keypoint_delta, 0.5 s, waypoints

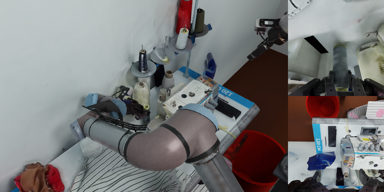R 446 616 877, -32 88 33, -68 3 -73, 88. L 8 947 868, 74 57 36, -44 0 90, 35. Camera 1038, 0 70 72, 100 0 0

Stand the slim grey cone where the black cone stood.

L499505499485500527513500473
